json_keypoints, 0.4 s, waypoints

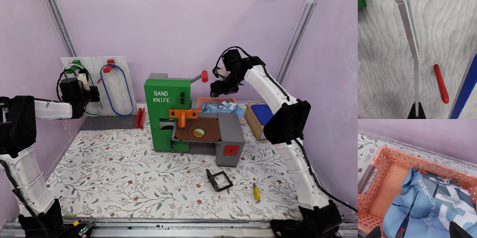R 555 -185 202, 56 22 -80, 37 -93 0, 74. L 572 432 224, 99 3 -16, 3 -100 0, 2. Camera -174 6 647, 77 1 -64, 0 -100 -1
{"right": {"points": [488.7, -211.6, 298.1, 537.7, -141.3, 201.8, 572.8, -228.6, 201.9]}, "left": {"points": [453.2, 428.5, 243.1, 572.0, 421.2, 224.3, 571.3, 443.3, 224.3]}}

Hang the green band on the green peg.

{"right": {"points": [488.7, -211.6, 298.1, 537.6, -141.1, 201.8, 572.9, -228.8, 201.9]}, "left": {"points": [453.0, 428.7, 231.6, 571.4, 423.1, 210.3, 570.7, 443.1, 210.4]}}
